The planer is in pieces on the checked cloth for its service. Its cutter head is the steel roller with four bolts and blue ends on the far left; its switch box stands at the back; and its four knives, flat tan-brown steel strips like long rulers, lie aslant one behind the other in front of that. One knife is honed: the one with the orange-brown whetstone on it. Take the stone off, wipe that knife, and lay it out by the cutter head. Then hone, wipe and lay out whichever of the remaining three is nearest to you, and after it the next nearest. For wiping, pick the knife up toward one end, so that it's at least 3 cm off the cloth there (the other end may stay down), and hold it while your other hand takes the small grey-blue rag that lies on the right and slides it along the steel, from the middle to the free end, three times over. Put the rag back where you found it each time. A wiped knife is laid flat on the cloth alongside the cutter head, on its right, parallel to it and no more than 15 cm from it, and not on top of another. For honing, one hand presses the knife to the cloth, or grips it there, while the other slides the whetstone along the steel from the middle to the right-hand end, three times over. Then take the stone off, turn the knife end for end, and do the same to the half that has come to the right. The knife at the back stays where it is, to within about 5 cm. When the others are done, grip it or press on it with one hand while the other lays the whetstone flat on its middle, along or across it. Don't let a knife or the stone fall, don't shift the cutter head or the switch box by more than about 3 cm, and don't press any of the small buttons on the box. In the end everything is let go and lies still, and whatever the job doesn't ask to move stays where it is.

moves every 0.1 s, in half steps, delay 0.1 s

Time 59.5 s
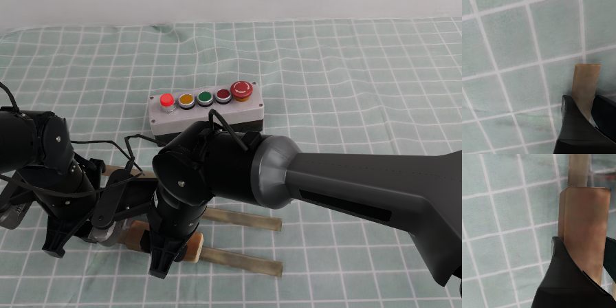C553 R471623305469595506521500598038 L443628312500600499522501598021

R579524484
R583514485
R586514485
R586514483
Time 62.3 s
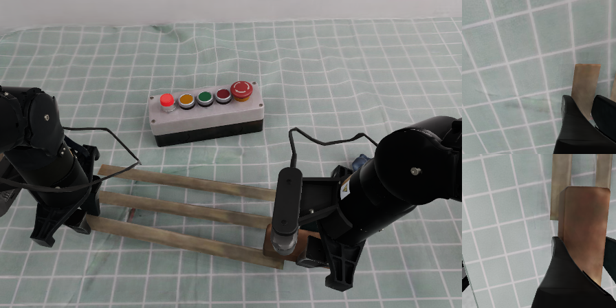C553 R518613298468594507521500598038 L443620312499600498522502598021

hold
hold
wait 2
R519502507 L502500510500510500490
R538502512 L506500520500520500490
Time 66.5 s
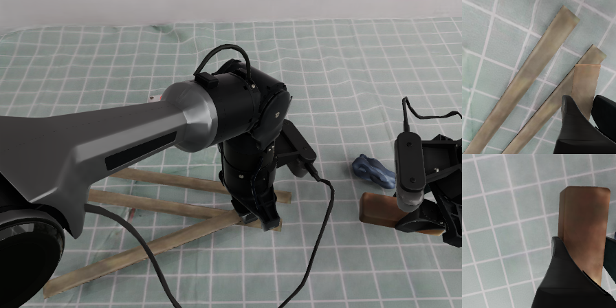C553 R551614310467594507521500598038 L501620314499600498536499407021

L506512448500554500490
L504516446500554500490
L499518446500554500490
L497518445500554500490
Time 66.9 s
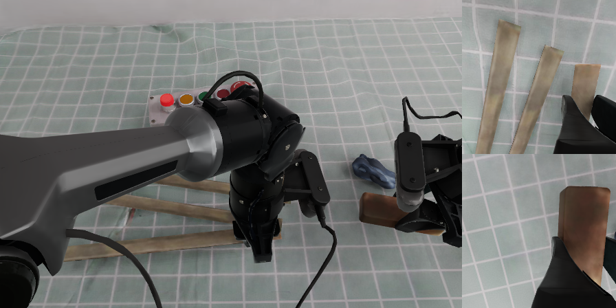C553 R551614310467594507521500598038 L503621305499600498507498400021

L495518453500548500490
L493518461501540501490
L492522476501526501490
L495526487501514501490
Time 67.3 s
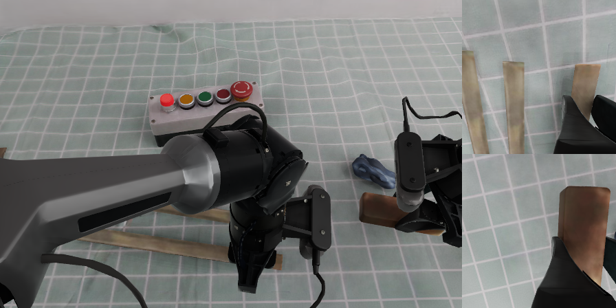C553 R551614310467594507521500598038 L503623298499600498483498401021

L496528496500506500490
L497530497
L496528496
L493524496
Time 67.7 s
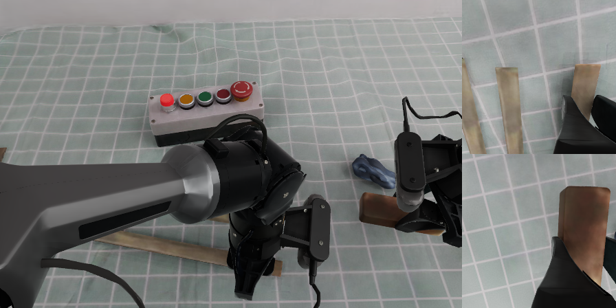C553 R551614310467594507521500598038 L503625298500600499480499402021

L493518496497504503515
L493516496497502503515
L491516495497502503512
L491516495
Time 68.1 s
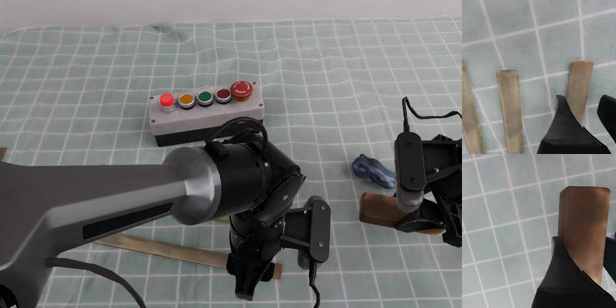C553 R551614310467594507521500598038 L503625298500600500479500402034

L493514496
L496510496
L499506499
L500490500
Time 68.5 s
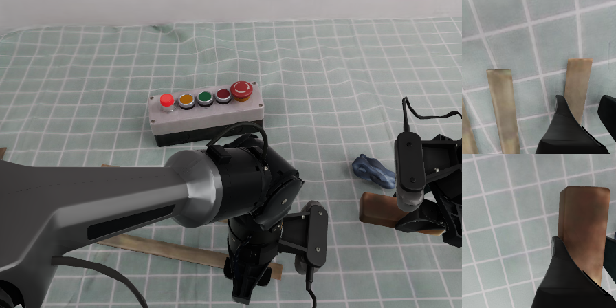C553 R551614310467594507521500598038 L502627297498600498479498402034

L501474501
L501456501500484500505
L503440503501468499505
L503450503503424500500
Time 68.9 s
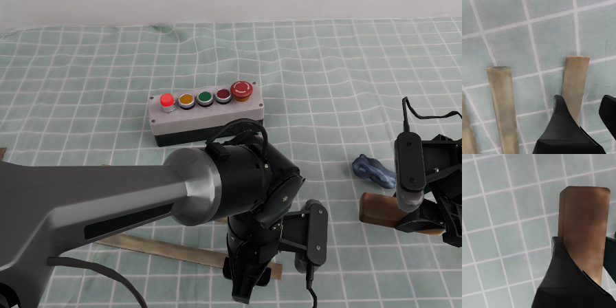C553 R551614310467594507521500598038 L502625297498600498482497402038

L503468503503386500500
L503480503503362500500
L503484503501354499500
L503484503503354497500
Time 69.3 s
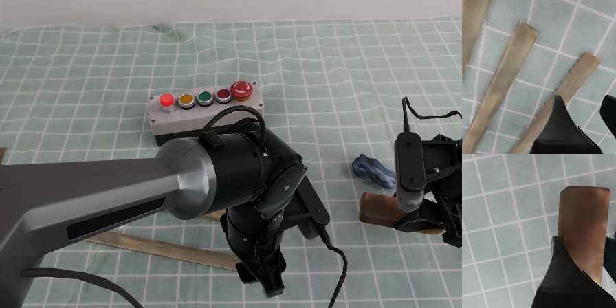C553 R551614310467594507521500598038 L501621297497600498541499409039

L503484503504352498500
L503484503503352500500
L503486503501350499500
L503486503501352499500
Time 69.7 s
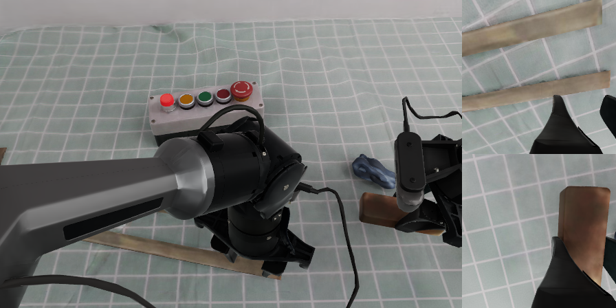C553 R551614310467594507521500598038 L501621297498600498595502469039

L501486501501352499500
L473488508501386499500
L444490515501420499500
L431492517501452499500
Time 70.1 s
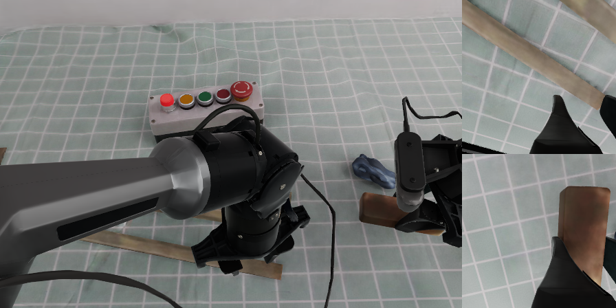C553 R551614310467594507521500598038 L499621297497600498591503541039

L428492520503460497500
L425492520503462497500
L432494518503464497500
L430494518503464497500
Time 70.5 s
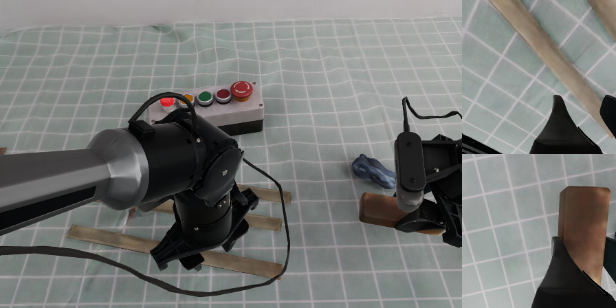C553 R551614310467594507521500598038 L486621300497600497580504560039

L425494520503462497500
L430494518503464497500
L430494518503462497500
L427494519503462497500
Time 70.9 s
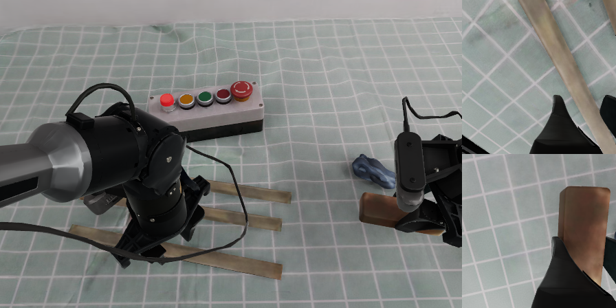C553 R551614310467594507521500598038 L473621303497600497567504574039

L432494518503464497500
L430496518503464497500
L431496517503462497500
L435496516503464497500
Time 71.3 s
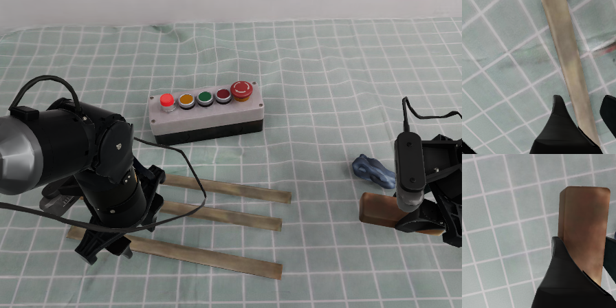C553 R551614310467594507521500598038 L460621305497600497551504586039

L459494511503476497500
L468494511503480497500
L469494509503480497500
L469494509503482497500
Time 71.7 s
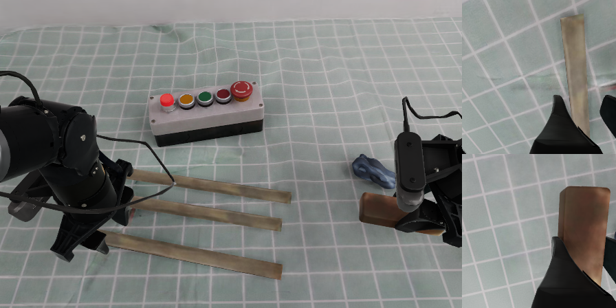C553 R551614310467594507521500598038 L452621307497600497539504592039

L475494509503484497500
L479494508503486497500
L485494507503488497500
L486494506503490497500
